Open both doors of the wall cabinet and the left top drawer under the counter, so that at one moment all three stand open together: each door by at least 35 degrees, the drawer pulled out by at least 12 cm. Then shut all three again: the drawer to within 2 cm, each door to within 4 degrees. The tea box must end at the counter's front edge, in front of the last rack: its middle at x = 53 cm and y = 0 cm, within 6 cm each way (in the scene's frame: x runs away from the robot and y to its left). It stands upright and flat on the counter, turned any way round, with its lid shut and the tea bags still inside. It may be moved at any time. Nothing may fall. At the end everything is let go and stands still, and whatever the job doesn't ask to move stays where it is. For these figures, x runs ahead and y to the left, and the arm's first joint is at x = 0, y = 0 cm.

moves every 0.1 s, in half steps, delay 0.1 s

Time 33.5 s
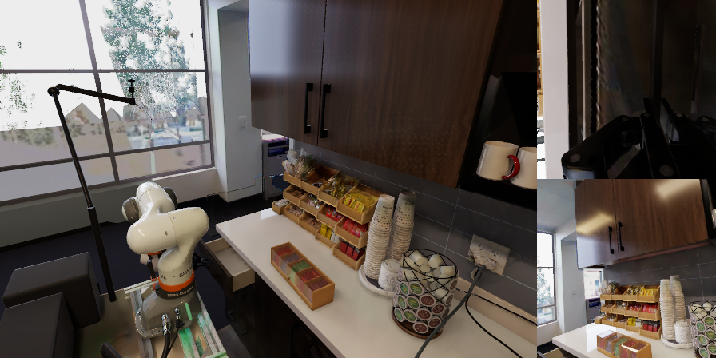C521 R407764594588537529468592478013e374634522

R484504486496502508490
R490504490496500506490
R496504494
R502502498
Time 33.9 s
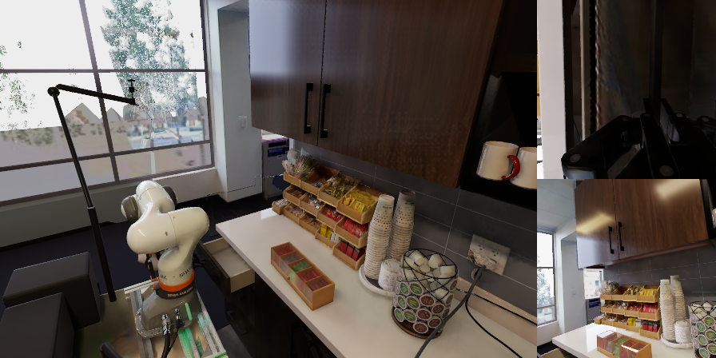C521 R405764592587540528465591477013e373632521

R504502500
R506502500
R506502500
R506502500
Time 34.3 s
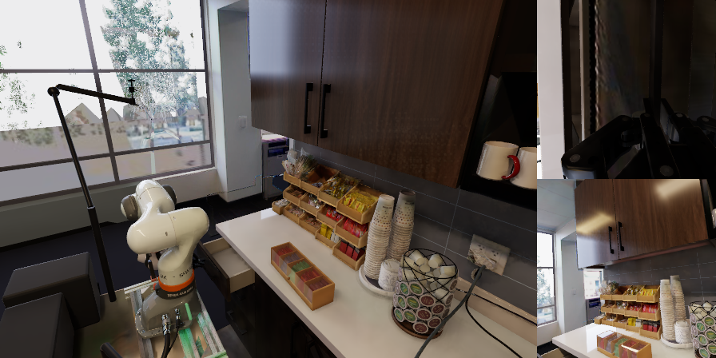C521 R404764592587541528464590477013e373631522

R506502500
R506502500500500498536
R506502500500500498536
R506502502500500498534
R510494506502500496524
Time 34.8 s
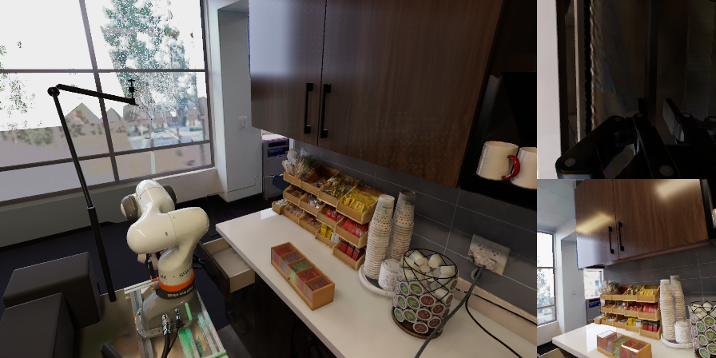C521 R404765591586543528463590476034e373631522

R508494508502500496515
R506492508502500496505
R504494508
R502494508
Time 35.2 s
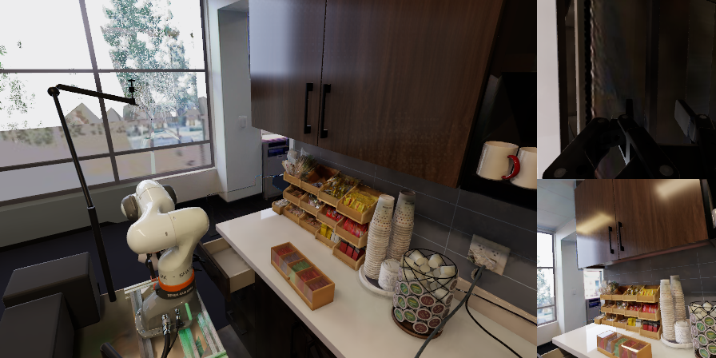C521 R405765591586543527463590476049e373631522

R500494506
R498496506
R498498504
R498500504
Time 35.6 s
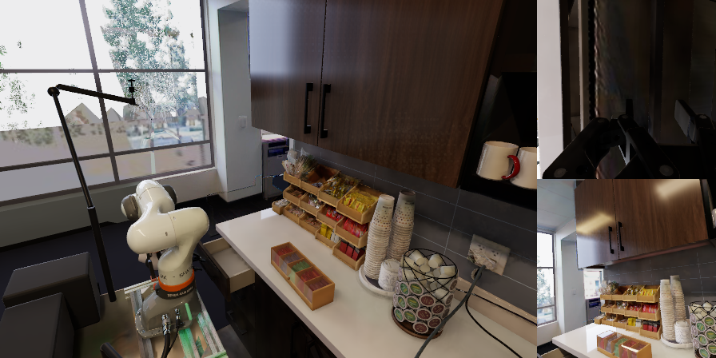C521 R405764592587542527464590477049e373631522

hold
R478494494
R458484487
R439450477502504506500
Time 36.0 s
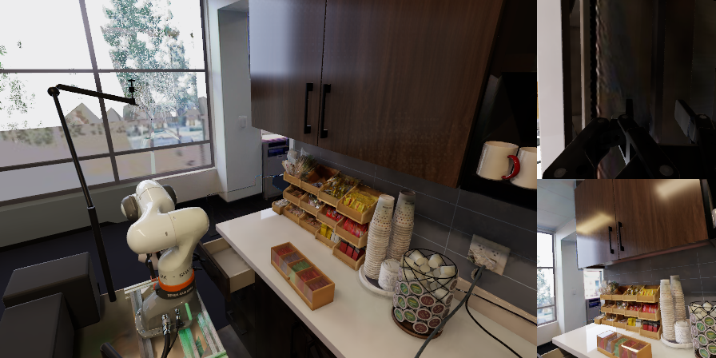C521 R404764592587541528465591477049e373630521

R429416470506508514500
R453374471511514526500
R485340470515520536500
R527328473517524544500
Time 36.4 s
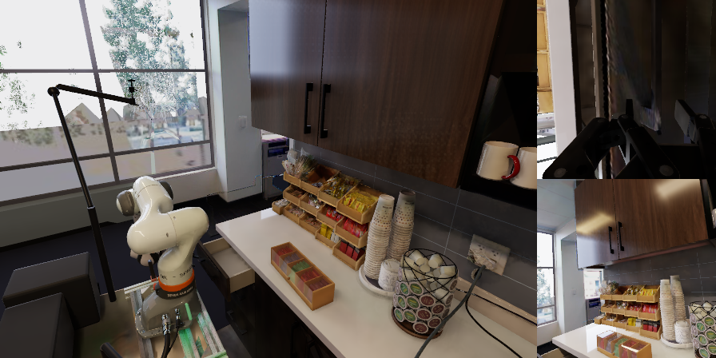C521 R395755592585544529461590480049e372622520

R557332471517528552500
R557380463511522542500
R579400466513522544500
R593414472517522546500
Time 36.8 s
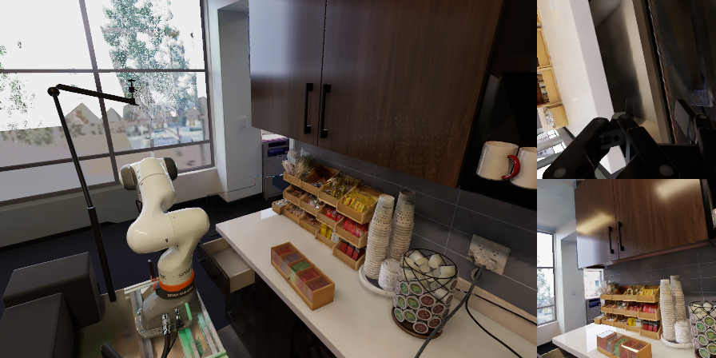C521 R401732595578558523442581494049e381595520

R598432480517520544500
R600442486517518540500
R594450488515516538500
R564464485513512530500
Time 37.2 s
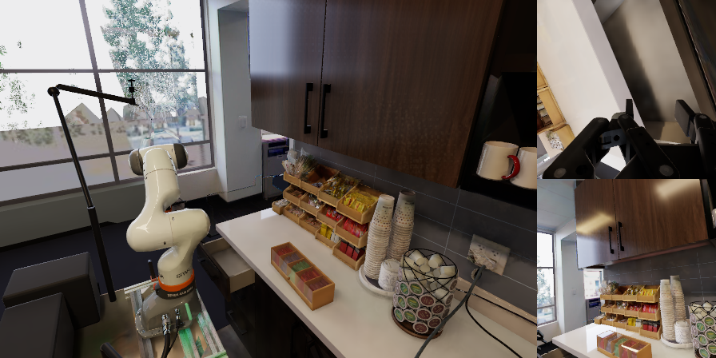C521 R415725597570568521430571504049e391583519

R558470487513510528500
R558470491513510528500
R568470494513512530500
R558472491511510526500
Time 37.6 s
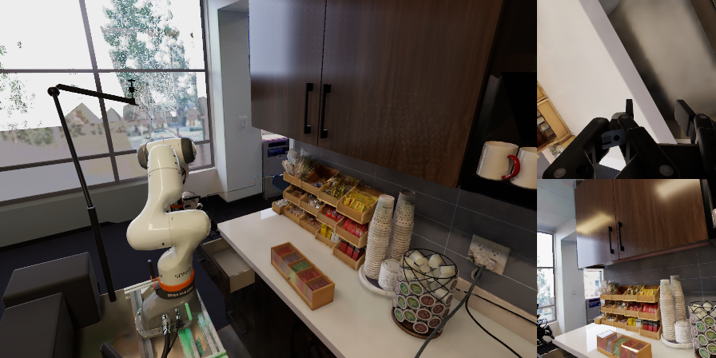C521 R426721600563575522422562511049e400577518

R562470493513512528500
R562468495513512528500
R566464499513512530500
R552470493511510526500
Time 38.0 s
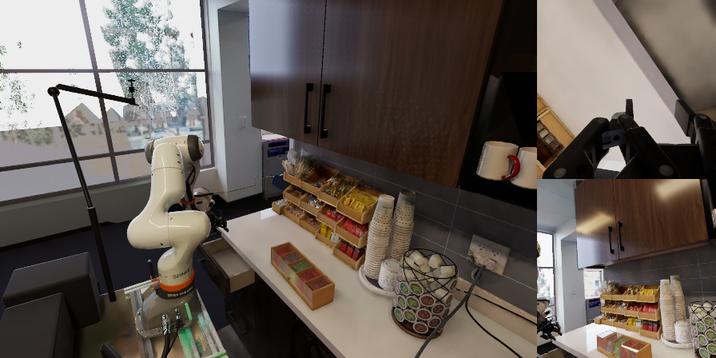C521 R439717603555580523417551520049e409574517

R556464491511508526500
R556460489511508526500
R562454491511510528500
R548460487509508526500
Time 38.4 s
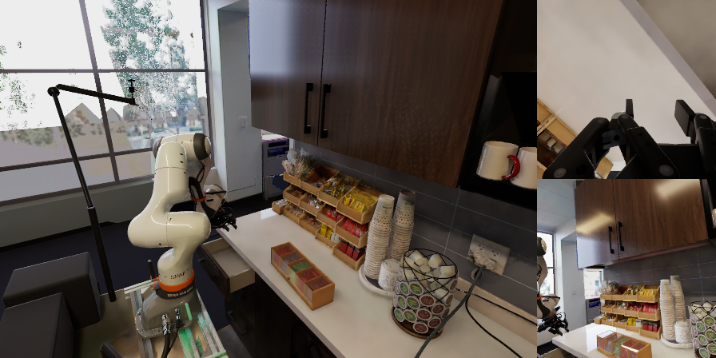C521 R450713606549584525413542527049e417572516

R564444485511512528500
R576428482515514532500
R588406478517518534500
R595388472519518532500
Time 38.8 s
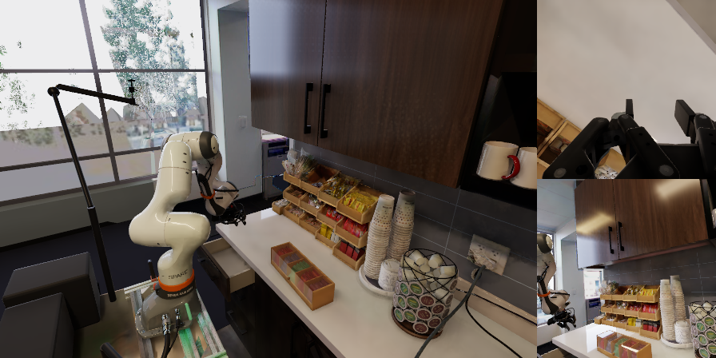C521 R462707608542587526412532534049e424569513

R587374460519518528500
R575366452519516526500
R559362443518514522500
R551358437516514518500
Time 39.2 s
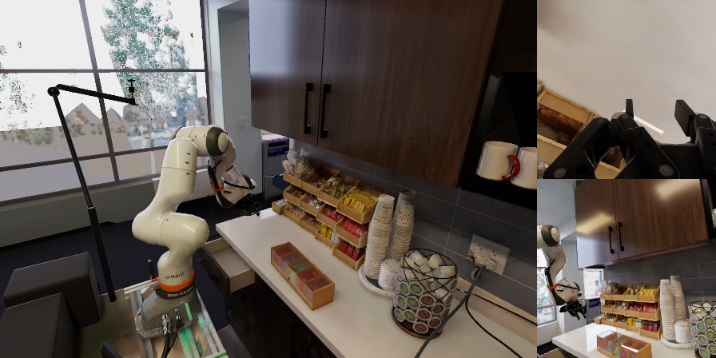C521 R481690606535589530413519545049e434561503

R542356429516514514500
R538354423514514510500
R532354415512514506500
R528354409510514502500
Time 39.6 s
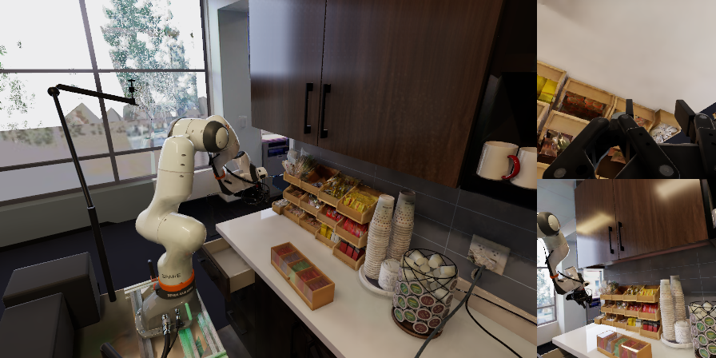C521 R494667600533588536416509554049e435552487

R522356403508512500500
R520356402508512500500
R518358400506512500500
R518358402506514498500
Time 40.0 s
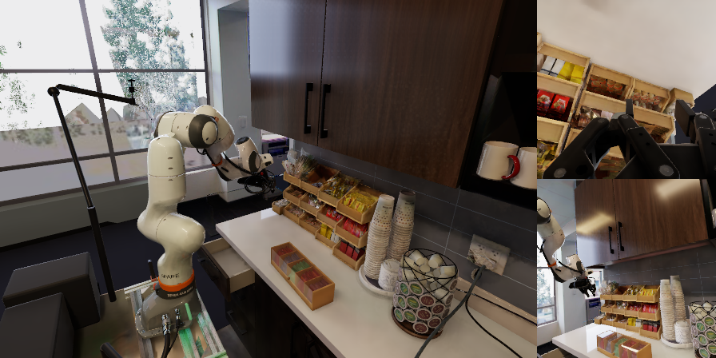C521 R500648592535586538419507559049e430546474

R520360402508514498500
R522360401508514498500
R524364401508514498500
R526366403508514498500
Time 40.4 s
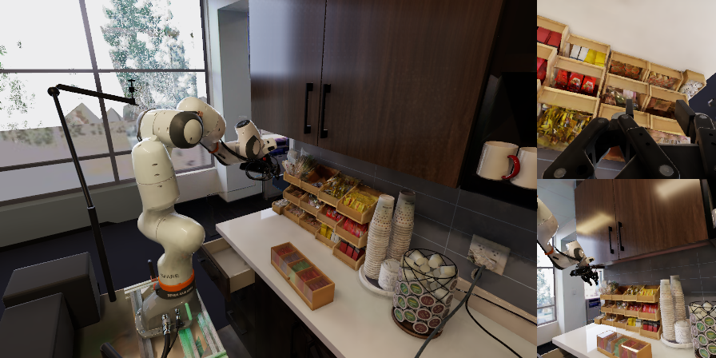C521 R506626582540583538424507564049e422542461

R526366409510512498500
R526364413510512498500
R528362417510512498500e448506433
R528362421510512498500e453506445
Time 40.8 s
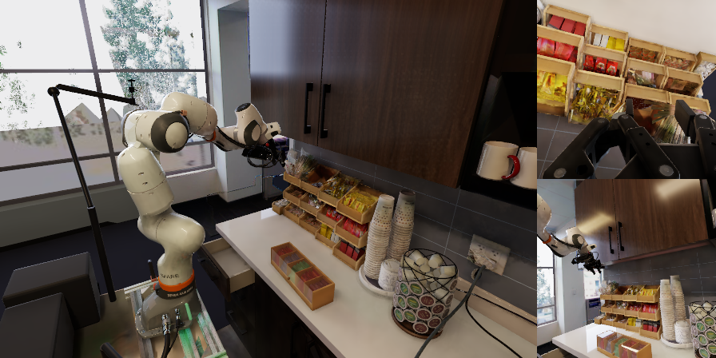C521 R513602568546580539429507570049e415542448

R532364423510514498500
R532364425508514498500
R532366429508514498500
R534364429508512498500
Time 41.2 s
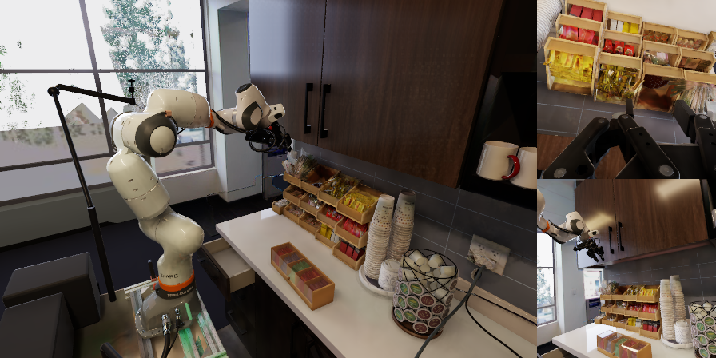C521 R519583559550577539433505574049e410542442

R538364429510512498500
R540364429510512498500
R542364429510514500500
R542364431510514500500
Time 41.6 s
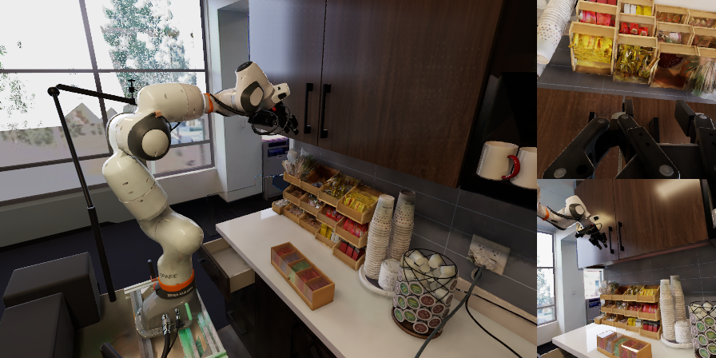C521 R525562549555574539438504579049e408543440

R553366443508512500500
R563366453508512498500
R578394484506508500500
R588420512504506500500
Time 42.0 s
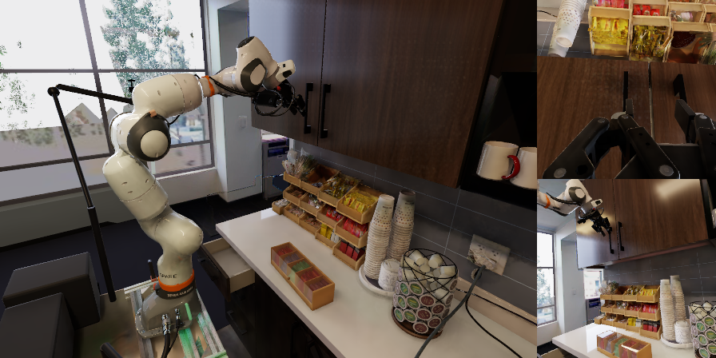C521 R531542539559571539443502582049e410543441

R593444534502504502500
R577466534
R571474538
R563478535
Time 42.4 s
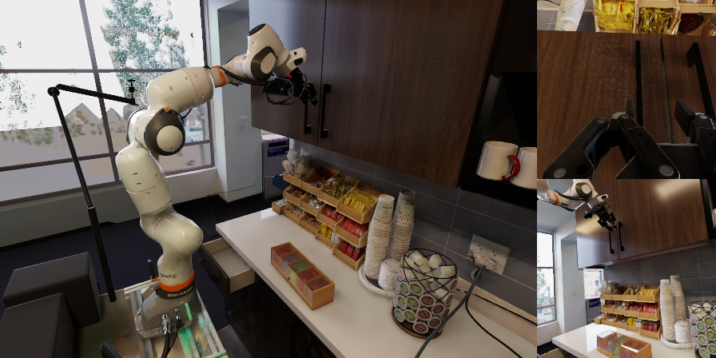C521 R542533542559570539445501583049e418542449

R557480531
R551482525
R544484521
R536486515
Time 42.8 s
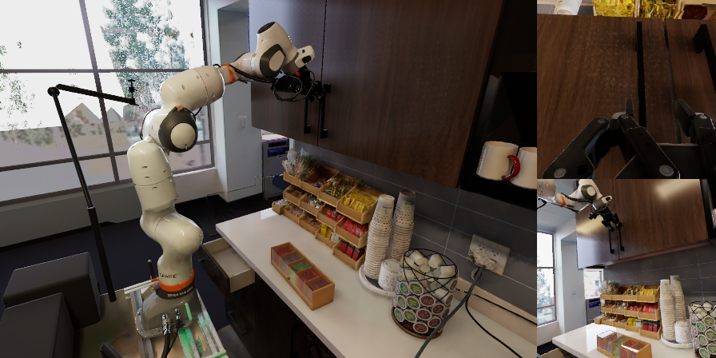C521 R549532547559571538445501583049e426542457

R532490511
R528492509
R526494507
R526494505
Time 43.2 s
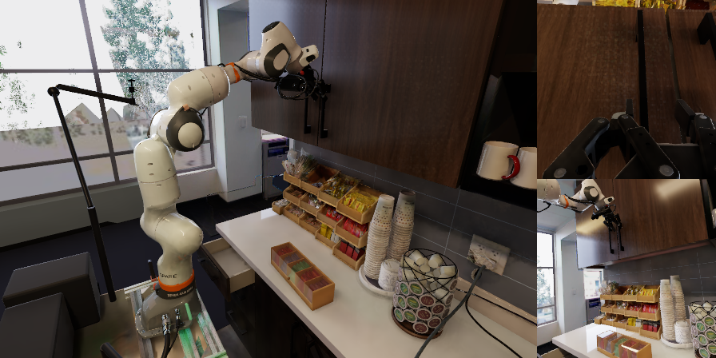C521 R552531549559571538445501583049e429543460

R526494505
R520494502
R516494498
R512494496
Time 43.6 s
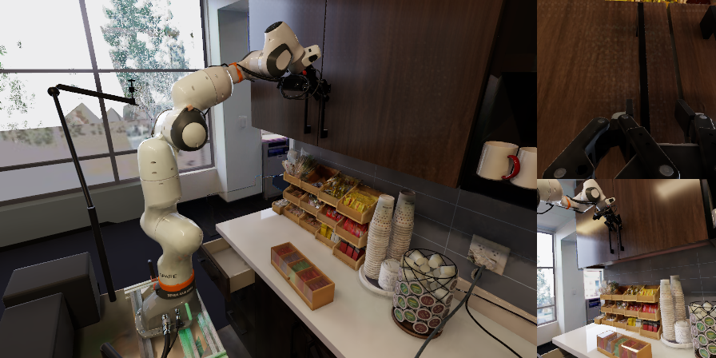C521 R555531551559571538445502583049e431543463

R510494494
R508496494
R508496494
R508498494
